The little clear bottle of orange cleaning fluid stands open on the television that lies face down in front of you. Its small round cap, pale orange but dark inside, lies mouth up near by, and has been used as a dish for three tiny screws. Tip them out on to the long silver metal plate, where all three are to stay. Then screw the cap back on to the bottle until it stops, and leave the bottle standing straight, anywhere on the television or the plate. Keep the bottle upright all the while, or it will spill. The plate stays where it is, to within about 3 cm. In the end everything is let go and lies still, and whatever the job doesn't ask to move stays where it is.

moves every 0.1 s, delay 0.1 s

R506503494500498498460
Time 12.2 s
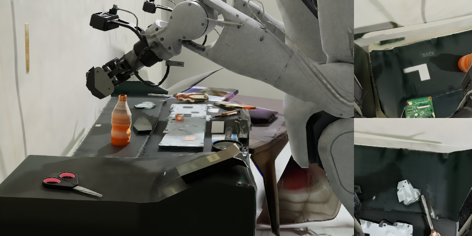C517 R475572647419559498495495600121e599566645 L460568527422558522529502596121e581562502

R512507487501495496460
R519512479502492494460
R523514476502491492460
R525515474502490492469
R525514474502490492484
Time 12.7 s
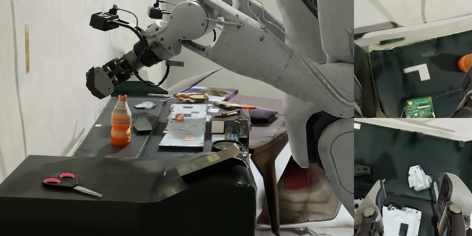C517 R484577637426567490482494598052e602565646 L460568527422558522529502596121e581562502

R526515474502490492500
R525514474502490492500
R516510483501494495500
R516510483501494495500e504496512
R521513478502492493500e504495515
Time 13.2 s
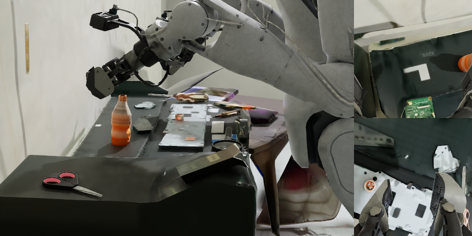C517 R494583626436575483468495595049e606564648 L460568527422558522529502596121e581562502

R526515474502490492500
R517509483501493495500
R515508485501494495500
R516509484502494494500e498497513
R516509483501493495500e497496515
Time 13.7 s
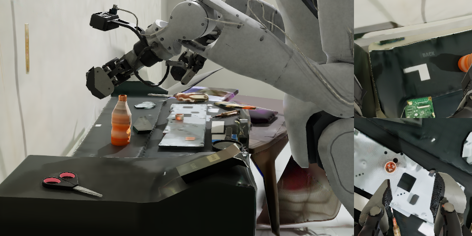C517 R502588618447582478457497590049e608563651 L460568527422558522529502596121e581562502

R513507487502494496500
R511506490502496497500
R507504492501497498500
R506504494500497498500e496496515
R506504494500497498500e494495518
